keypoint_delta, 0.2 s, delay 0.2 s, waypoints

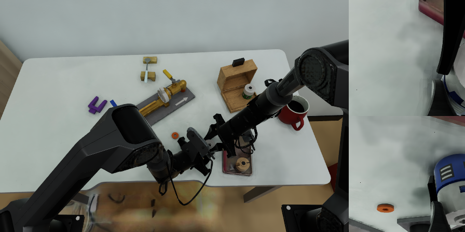R 95 677 263, -55 83 -12, 21 0 -98, 39. L 86 711 258, 66 58 47, 58 -1 -81, 39. Camera 728, -3 87 48, 100 3 0

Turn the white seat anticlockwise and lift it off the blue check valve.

R497500510512500441501500520 L500500500478500532524500468
